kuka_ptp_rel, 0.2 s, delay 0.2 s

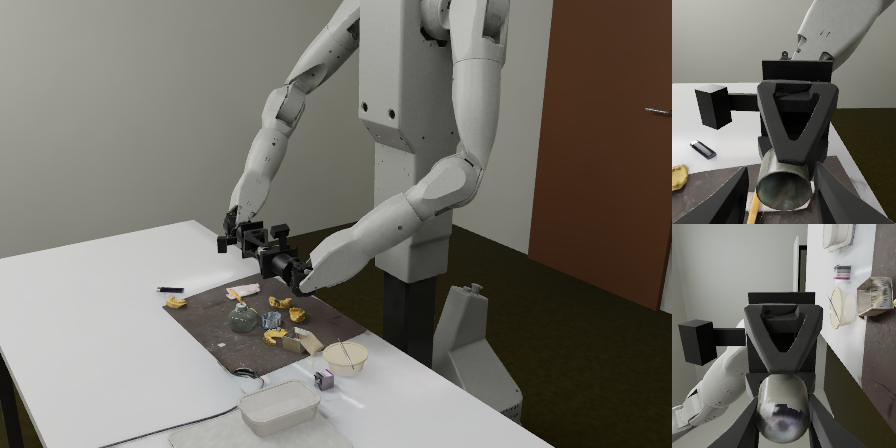R joints -26 -38 72 62 -100 -35 57, 460 -70 172, 12 99 -1, 0 -1 -100, 29. L joints 18 19 -49 -55 32 -34 64, 467 -54 174, -3 -100 1, -100 3 0, 40. Torso joints -40. Base. Head 0 57. Camera 1298 1519 901, -53 -78 -34, -83 56 0

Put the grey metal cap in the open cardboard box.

R: PTP_REL {A1 -0.05, A2 -0.01, A3 0.04, A4 0.03, A5 0.09, A6 -0.18, A7 0.20}
R: GRIP(17.8)
L: PTP_REL {A1 -0.06, A2 0.24, A3 -0.20, A4 -0.49, A5 -0.42, A6 0.39, A7 -0.55}
L: GRIP(18.3)
